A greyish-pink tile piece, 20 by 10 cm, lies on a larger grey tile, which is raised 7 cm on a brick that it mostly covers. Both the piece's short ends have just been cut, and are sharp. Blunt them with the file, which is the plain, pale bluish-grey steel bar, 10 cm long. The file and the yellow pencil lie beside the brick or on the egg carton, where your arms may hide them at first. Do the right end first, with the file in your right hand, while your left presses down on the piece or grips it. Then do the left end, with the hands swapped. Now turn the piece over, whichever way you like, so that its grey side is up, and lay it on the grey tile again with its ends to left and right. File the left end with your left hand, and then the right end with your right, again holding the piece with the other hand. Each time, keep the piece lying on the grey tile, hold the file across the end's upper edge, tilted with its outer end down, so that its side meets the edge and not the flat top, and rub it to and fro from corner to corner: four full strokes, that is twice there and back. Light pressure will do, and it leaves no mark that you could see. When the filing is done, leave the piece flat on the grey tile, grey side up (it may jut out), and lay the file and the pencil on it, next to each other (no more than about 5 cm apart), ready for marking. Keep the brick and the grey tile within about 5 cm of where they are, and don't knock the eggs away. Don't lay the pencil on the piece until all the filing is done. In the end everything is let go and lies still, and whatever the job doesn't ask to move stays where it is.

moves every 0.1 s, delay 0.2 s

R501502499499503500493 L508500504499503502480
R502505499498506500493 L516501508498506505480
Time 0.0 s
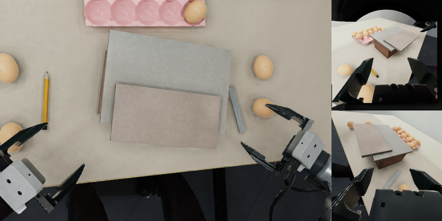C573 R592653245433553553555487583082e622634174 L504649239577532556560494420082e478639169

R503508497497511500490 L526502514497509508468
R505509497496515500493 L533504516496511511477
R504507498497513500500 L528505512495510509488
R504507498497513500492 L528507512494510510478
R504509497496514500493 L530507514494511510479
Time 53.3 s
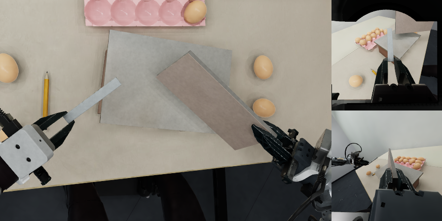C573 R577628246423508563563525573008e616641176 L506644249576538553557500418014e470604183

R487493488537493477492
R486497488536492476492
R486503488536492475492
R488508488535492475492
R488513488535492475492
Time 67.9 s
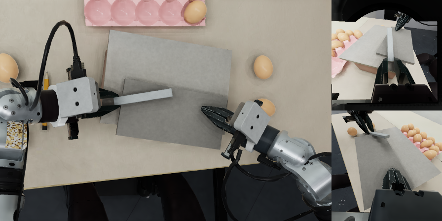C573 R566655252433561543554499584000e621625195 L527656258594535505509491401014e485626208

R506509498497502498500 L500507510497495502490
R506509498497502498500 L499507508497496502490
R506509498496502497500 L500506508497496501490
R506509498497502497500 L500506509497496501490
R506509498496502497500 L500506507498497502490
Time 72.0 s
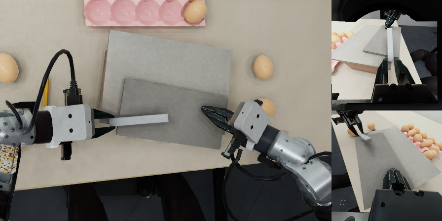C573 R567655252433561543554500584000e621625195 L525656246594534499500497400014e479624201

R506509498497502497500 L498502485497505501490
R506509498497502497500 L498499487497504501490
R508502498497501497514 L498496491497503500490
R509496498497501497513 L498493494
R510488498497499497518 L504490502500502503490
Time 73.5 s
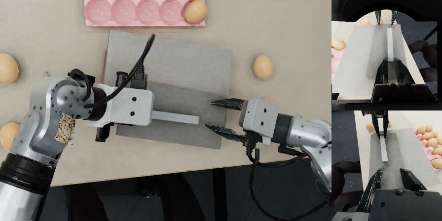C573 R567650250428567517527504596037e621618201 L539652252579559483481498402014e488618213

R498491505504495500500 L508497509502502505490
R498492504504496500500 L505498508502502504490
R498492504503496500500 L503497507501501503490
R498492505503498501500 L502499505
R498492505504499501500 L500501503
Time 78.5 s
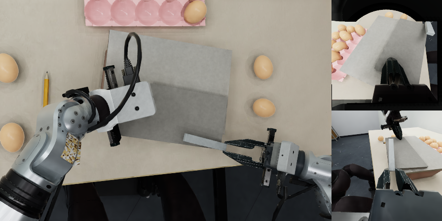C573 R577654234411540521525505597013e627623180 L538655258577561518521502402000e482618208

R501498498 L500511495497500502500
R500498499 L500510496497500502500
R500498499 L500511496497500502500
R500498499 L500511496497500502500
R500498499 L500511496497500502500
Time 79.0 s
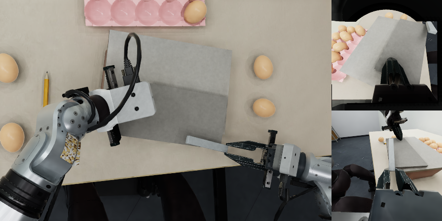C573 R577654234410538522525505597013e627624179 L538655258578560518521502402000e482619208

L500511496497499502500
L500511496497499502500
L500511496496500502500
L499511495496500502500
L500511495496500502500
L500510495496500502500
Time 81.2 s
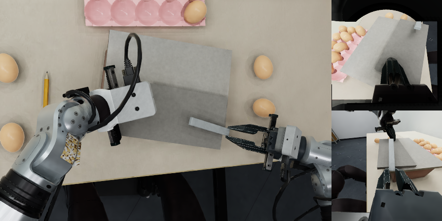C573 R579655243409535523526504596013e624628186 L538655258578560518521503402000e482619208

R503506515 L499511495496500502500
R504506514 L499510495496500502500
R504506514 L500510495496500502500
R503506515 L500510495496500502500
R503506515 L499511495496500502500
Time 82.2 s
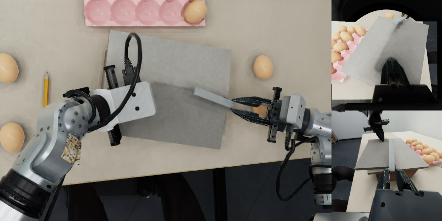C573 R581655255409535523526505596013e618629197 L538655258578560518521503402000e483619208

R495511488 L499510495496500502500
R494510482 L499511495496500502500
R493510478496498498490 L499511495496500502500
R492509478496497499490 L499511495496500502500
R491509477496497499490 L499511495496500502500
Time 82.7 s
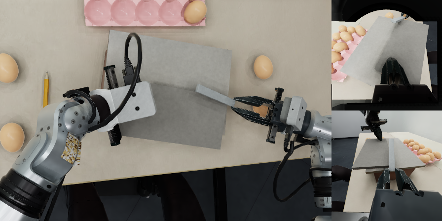C573 R582655254411535528530501595013e619629195 L538655258578560518521503402000e483619208

R492509477495496499490 L499510495496500502500
R492509477495496499490 L500511495496500502500
R492509477495497499490 L500511495496500502500
R492509476495497499490 L499510495496500502500
R492509476495497499490 L499510495496500502500
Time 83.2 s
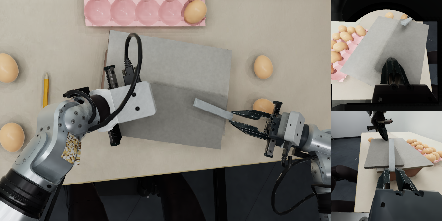C573 R581655247411535528530501595013e623629188 L538655258578560518521503402000e483619208

R492509477495497500490 L499511495496500502500
R493509476496496499490 L500511495496500501500
R493509476496496499490 L500510495497500501500
R494510476495497499490 L500510495497500501500
R494510477495497499490 L500510495497500501500
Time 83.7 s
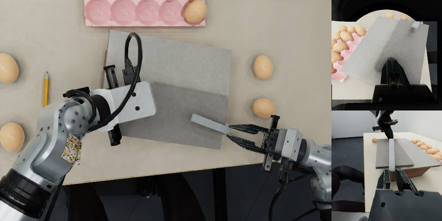C573 R579655240410535527530501596013e625628182 L538655258578560518521502402000e483619208

R494510476495497499490 L499510495496500502500
R494510476495497499490 L499510495496500502500
R495510477495497498490 L499510495496500502500
R495510480495497498490 L499510495496500502500
R499507494495497498490 L499510495496500501500
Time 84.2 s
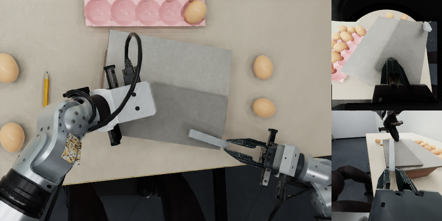C573 R578655234410534528530501595013e626626178 L538655258578560518521503402000e483619208

R503505507495497498490 L499510495497500501500
R504506513495498499490 L499510495497500501500
R505507515496502499490 L500510495496500502500
R504507514497502499490 L499510495496500502500
R504506514498501499490 L499510495496500502500
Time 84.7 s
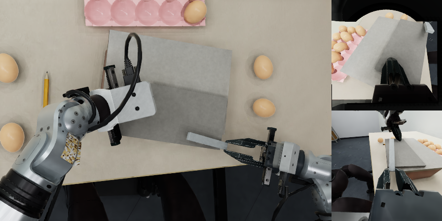C573 R578655236409536523526503597013e626627180 L538655258578560518521503402000e483619208

R503506514 L499510495497500501500
R504507514 L499510495496500501500
R503506514498501498490 L499510495496500501500
R503506514498501498490 L499510495496500502500
R503506514498501498490 L500510495496500502500
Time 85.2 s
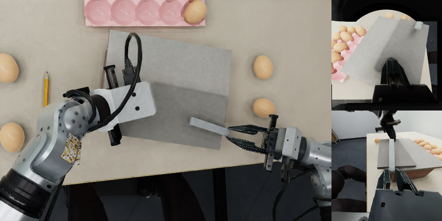C573 R579655242409535523526504596013e624628186 L538655258578560518521503402000e483619208

R503506514 L500510495496500502500
R503507514 L499510495496500502500
R503507514 L499510495497500501500
R503506514 L499510495497500501500
R503506513498501498490 L499510495497500501500
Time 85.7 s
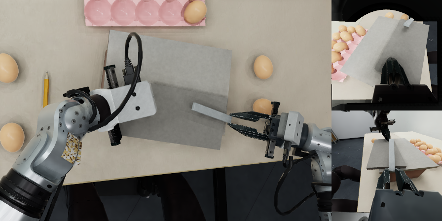C573 R580655249409535523526504596013e621629191 L538655258578560518521502402000e483619208

R502507509498501498490 L499510495496500502500
R502506508 L499510495496500502500
R501506508 L499510495496500502500
R501506509 L499510495496500502500
R500506507 L499510495496500502500
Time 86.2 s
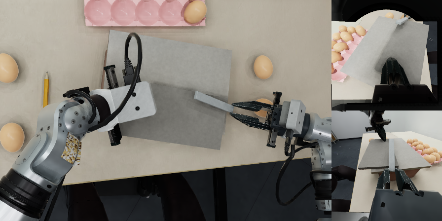C573 R581655253409535523527504596013e619629195 L538655258578560518521503402000e483619208

R499506506 L499510495496500502500
R498506507 L499510495496500501500
R498506505 L499510495496500501500
R498506502 L499510495497500501500
R498506500 L500510495497500501500
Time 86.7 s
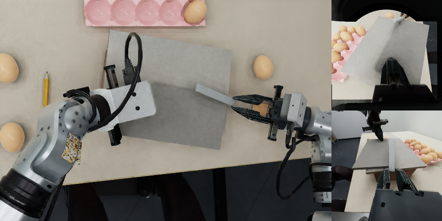C573 R582655256410535524527504596013e617629198 L538655258578560518521503402000e483619208

R498506501 L500510495496500502500
R498506501 L499510495496500502500
R498506501 L499510495496500502500
R498506500 L499510495496500501500
R498506500 L499510495496500501500
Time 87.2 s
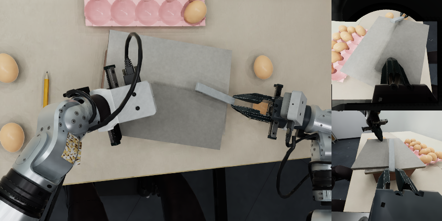C573 R582655256410536524527504596013e617629199 L538655258578560518521503402000e483619208

R498506500 L499510495497500501500
R498506500 L500510495497500501500
R498506500 L499510495496500502500
R498506500 L499510495496500502500
R498506500 L499510495496500502500
R498506500 L499510495496500502500
R498506500 L499510495496500502500
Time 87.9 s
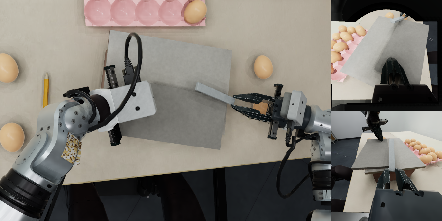C573 R582655256410536524527504596013e617629198 L538655258578560518521503402000e483619208

R497505495 L499510495496500502500
R496505491 L499510495497500501500
R495505486 L499510495497500501500
R494505482497498500490 L499510495497500501500
R493505480497497500490 L499510495496500502500
R493505479497496500490 L499510495496500502500
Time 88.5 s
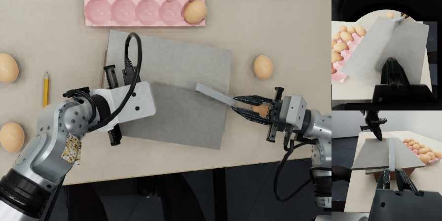C573 R582655254411536527530502595013e619629195 L538655258578560518521503402000e483619208

R493505479496496500490 L499510495496500502500
R493505479496497500490 L499510495496500502500
R493505479497497500490 L499510495496500502500
R494505478497497500490 L499510495496500502500
R494505478497497500490 L499510495496500502500
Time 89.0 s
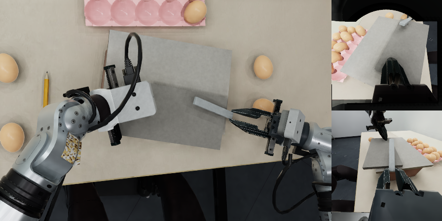C573 R580655248411537527530502595013e622629189 L538655258578560518521503402000e483619208

R494504479497497500490 L499510495497500502500
R494504479497497500490 L499510495497500501500
R494505479497497500490 L499510495497500501500
R494505479497498500490 L499510495496500501500
R495505479496498500490 L499510495496500502500
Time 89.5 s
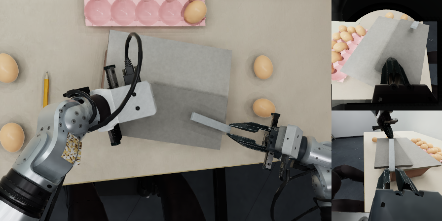C573 R579655241411536526529502596013e625628183 L538655258578560519521503402000e483619208

R495504478496497500490 L499510495496500502500
R495504479496497500490 L499510495496500502500
R496504481497498500490 L499510495496500502500
R496504484497498500490 L499510495496500502500
R497502487498498499490 L499510495496500501500
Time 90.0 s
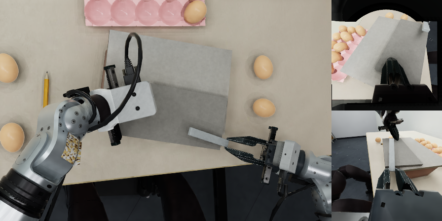C573 R578655235411536526529503596013e626626178 L538655258578560518521503402000e483619208

R498499490497498499490 L499510495496500501500
R499495493498498499490 L498503495496500501500
R499490497 L496495494496500501500
R493488510499498496490 L488487496497495501514
R488488522499497491490 L482479498498490500507
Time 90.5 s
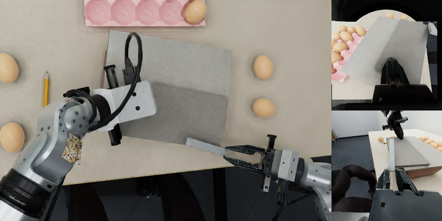C573 R577654232411538523527505596013e627624179 L537655258577562518522501402000e481618207

R482494534497495485490 L475482502500480499505
R481501538495495480490 L472488504502473497500
R483507540494496478490 L468494504502469497505
R486511537494497479490 L468494505502467497505
R494515524495499485490 L468495506503467497509
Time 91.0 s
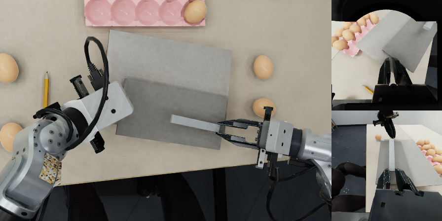C573 R568648247418556516519499598013e624622193 L522654257564566540553499415008e476614200

R501516512497500491490 L467497506502466497507
R504513504499501496490 L470504507500467498510
R500506503 L472510508497466500507
R499501503 L473519508494466501510e503518504
R500500502 L474523507492466501507e505523508
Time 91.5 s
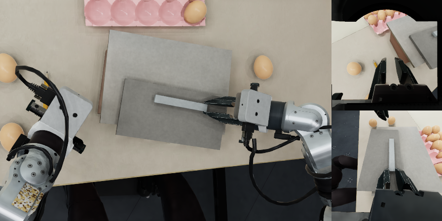C573 R567654253426567511517502598013e618621204 L506658258534568565589501454023e472613193

R500499502501500499514 L475519506493472501500
R500499502500500499512 L478510507496477501500
R502496502500500499510 L488504504498487500500
R504491502 L496500504500494498500
R510484501 L499496503501498498500
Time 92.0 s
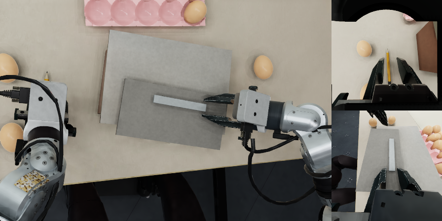C573 R567654253426567511518503598024e618621204 L498667259506576565599501489029e474620195

R516479501 L501496504e501507499
R522477498501499501506 L502496503e501508499
R528479495501499502506 L500494504
R533482494501499502506 L498493505503499500500
R535484494 L500497502
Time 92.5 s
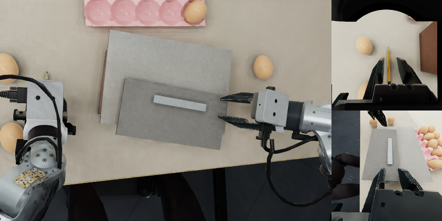C573 R575648252428568511517502598030e621617202 L497667259506576564600500491029e475622195

R528486496 L500498501
R521489497
R511493499 Le502507499
R506495500 Le502507499
R502497500
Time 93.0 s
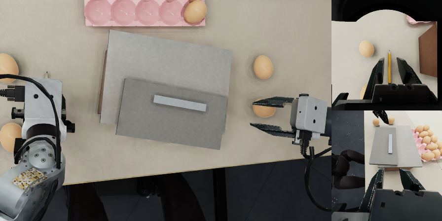C573 R587644250427568511517502599033e624614197 L497666260506575566600499492029e475622195

R502497501
R501498501
R501497501
R501497501
hold
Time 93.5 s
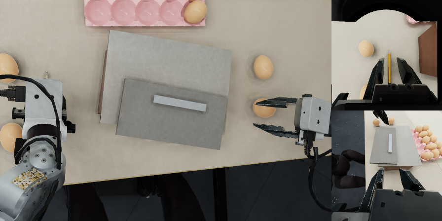C573 R587644250427567511517502599033e624614197 L497666260506575566600499491029e475623195

hold
hold
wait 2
L500507501497500500495
L500513501495501500495
L499519502492501501494
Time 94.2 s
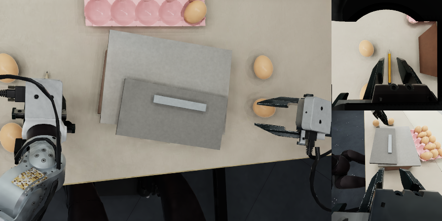C573 R587643250427567511517502599033e624613197 L497666260506576565600499492028e475624195

L498524501491501501500
L499521500493501501500
L498516499496500501500
L499510499e504509500
L500507500e503509499
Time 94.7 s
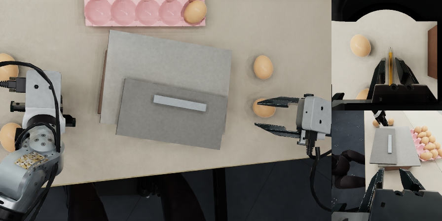C573 R587643250427567511517502599033e624613197 L497674260505582558600500492022e478626198

L500503500
L500502498
L500503498499501500478
L501503498499501500478
L500503498499501500491
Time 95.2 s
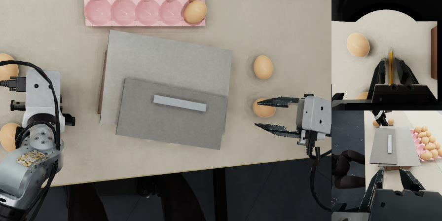C573 R587643250427567511517502599033e624613197 L497675261506581558600499491009e479628198

L500503498499501500494
L500502498499501500494
L500502498499500501494
L500495498500501501494
L500489498501503500494
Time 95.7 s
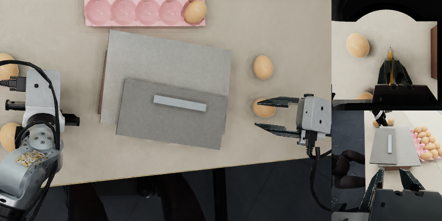C573 R587643250427567511517502599033e624613197 L497675261506581558600499491007e478628198

L503475498503507499494
L505462501505509498494
L514451501506518497494
L521447498505526497494
L527450494503532498494
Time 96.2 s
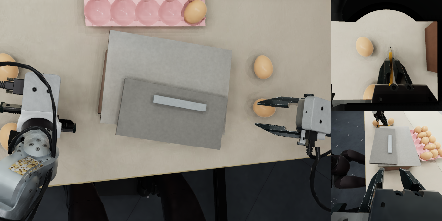C573 R587643250427567511517502599033e624613197 L497666260512580559598500480007e476623197

L529454492502535499494e500480506
L536470490501536500494
L539483490500535502494
L545492491501536502494
L546498490500536502494
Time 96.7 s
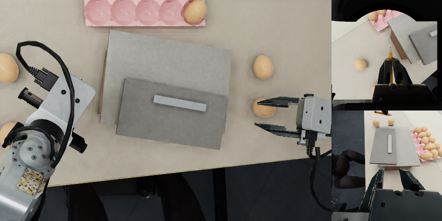C573 R587643250427567511517502599033e624613197 L511649257542578546575499433007e476614200

L547500490500536502494
L547499490500536502494
L546499491501536503494
L545499491501535503494
L545499491501535502494
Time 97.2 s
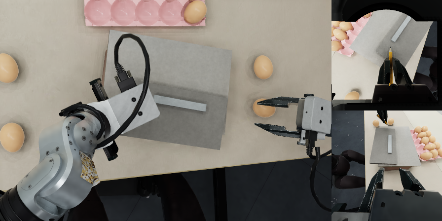C573 R587643250427567511517502599033e624613197 L532649253558580515528498404007e484613210

L544499491500535502494
L540501493501527502494
L538504494502519501494
L529504496502509500494
L523502498502504500494
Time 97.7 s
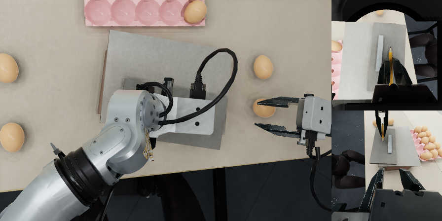C573 R587643250427567511517502599033e624613197 L553651248557581487482496402007e496613219

L512498501
L506496502
L503494503
L503494503
L503494503
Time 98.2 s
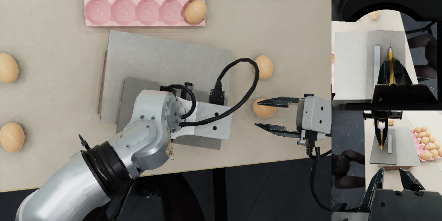C573 R587643250427567511517502599033e624613197 L558653247556582485479496402007e501614221

L504493502
L503495501
L502497501
L502498500
L501498500
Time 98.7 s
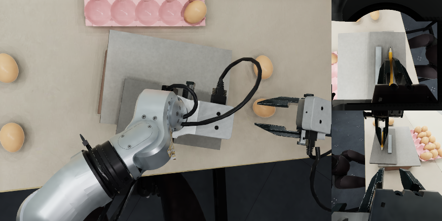C573 R587643250427567511517502599033e624613197 L558652248556582486479497402007e501613221

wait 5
L500502500
L501504501
L501507501
L501510501
L499510501
L499509500
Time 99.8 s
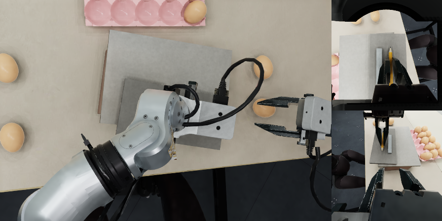C573 R587643250427567511517502599033e624613197 L559653248557581486479498402007e501614221

L499507499
L499505499
L499505499499500500514
L499504499499500500512
L499504499499500500508
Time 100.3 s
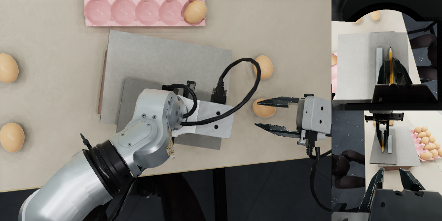C573 R587643250427567511517502599033e624613197 L559654248557581486479499402010e502615221

L499503500
L499502500
hold
L499495499
L499488499
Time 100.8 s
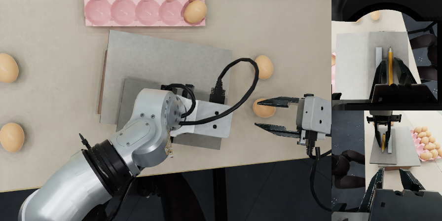C573 R587643250427567511517502599033e624613197 L559654248557581486479498402018e501615221

L489478500500497498506
L479470500500495494506
L472471499499493491510
L475476496499494491507
L479482496499495492500
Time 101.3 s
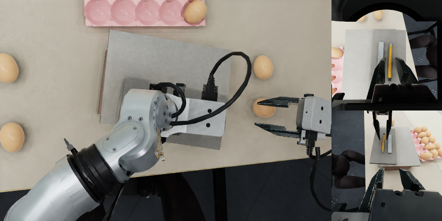C573 R587643250427567511517502599033e624613197 L551647249560579491486499401026e495612218

L484485497500496493500
L487487498500497493500
L490488498500497494500
L492490498500498495500
L494491498500498496500
